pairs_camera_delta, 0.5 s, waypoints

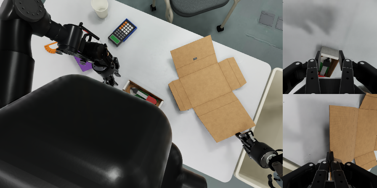R 408 173 934, -20 -32 92, -33 -87 -38, 3. L -110 -64 994, 24 31 92, 27 -93 25, 39. Camera 1047, 0 -16 -99

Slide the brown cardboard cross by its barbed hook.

R: position x=-31 y=+56 z=-14 rotation rx=-16.3 ry=+6.9 rz=+8.1 grip=-3 | L: position x=-130 y=-75 z=+9 rotation rx=+1.6 ry=-13.2 rz=-18.2 grip=+20
